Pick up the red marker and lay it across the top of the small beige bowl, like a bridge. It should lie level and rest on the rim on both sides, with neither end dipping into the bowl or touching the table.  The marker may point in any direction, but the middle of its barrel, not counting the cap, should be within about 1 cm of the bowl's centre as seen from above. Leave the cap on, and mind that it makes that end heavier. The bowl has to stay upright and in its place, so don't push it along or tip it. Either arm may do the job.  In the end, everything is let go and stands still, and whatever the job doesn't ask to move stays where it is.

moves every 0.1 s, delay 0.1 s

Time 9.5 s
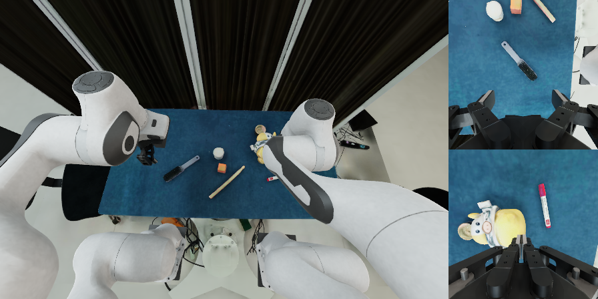C569 R562674315503600505502505400001e562558205 L443650308499600499492499400085e435566190

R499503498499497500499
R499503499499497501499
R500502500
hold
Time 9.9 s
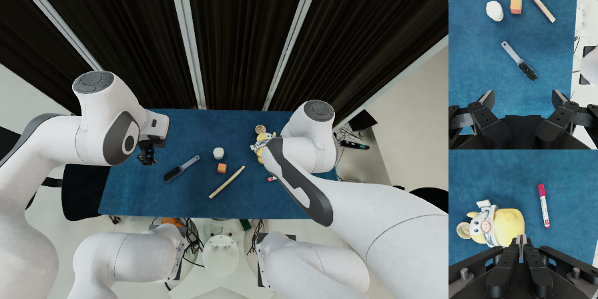C569 R562675314503600505504505400001e562558205 L443650308499600499492499400085e435566190

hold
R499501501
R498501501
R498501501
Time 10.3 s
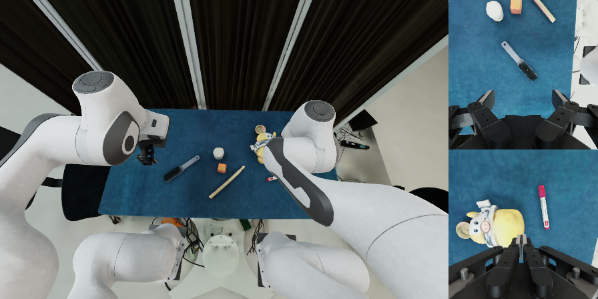C569 R562675314503600505505505400001e562558205 L443650308499600499492499400085e435566190

R502502498500500502514
R505503495499499503507
R516506487498497506513
R524508480498496508500
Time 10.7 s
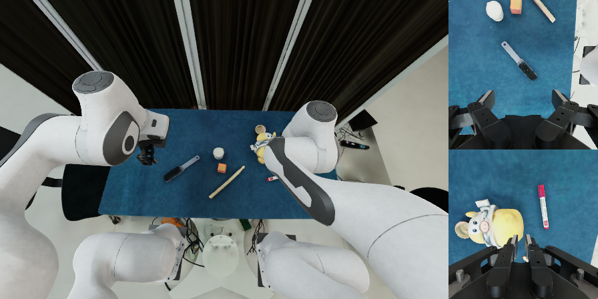C569 R563676313500600504506504400009e562558204 L443650308499600499492499400085e435566190

R534518472497494511513
R540526465496493513507
R535539467496492514514
R527550472496492514507
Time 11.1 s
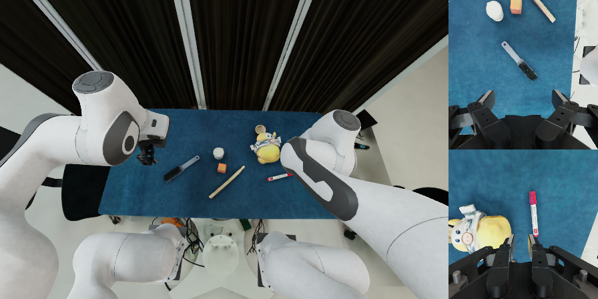C569 R575683304488599499513501401022e566558206 L443650308499600499492499400085e435566190

R515554484497493512513
R507555494496493510507
R501545502496494506513
R499535506496495504508
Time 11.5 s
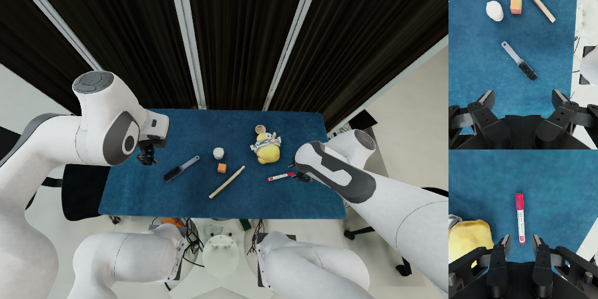C569 R579697298474596496520501402035e569558214 L443650308499600499492499400085e435566190

R499521510497497501507
R500510511
R501503511
R500501510
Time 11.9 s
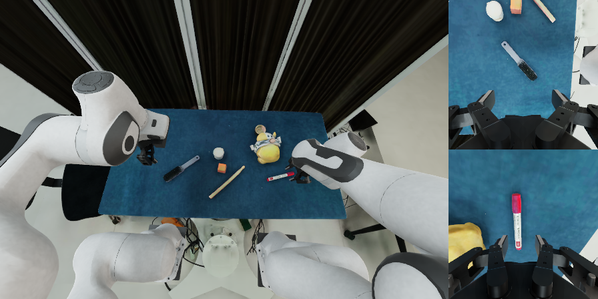C569 R579702298473596492522499403042e570558223 L443650308499600499492499400085e435566190

R500500509
R499501508
R499501506
R500502504
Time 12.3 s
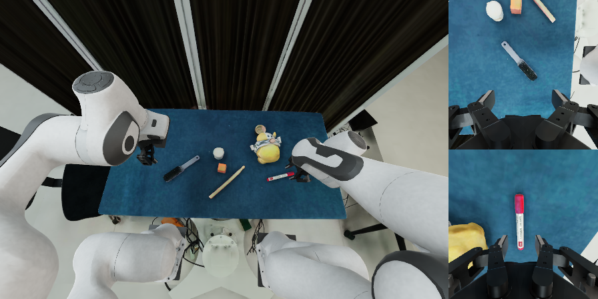C569 R579701300473596493523500403042e570558224 L443650308499600499492499400085e435566190

R501503502
R501502501
hold
hold
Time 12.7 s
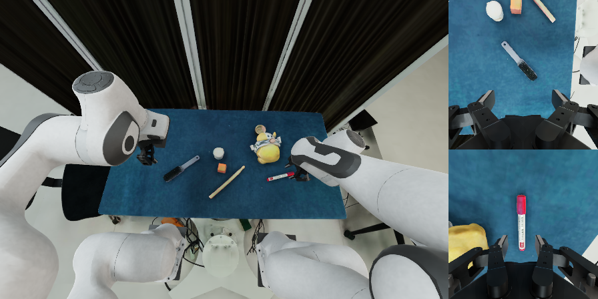C569 R579702300473596493523499403042e570558225 L443650308499600499492499400085e435566190

hold
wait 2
R500506500
R500512500
R499524499
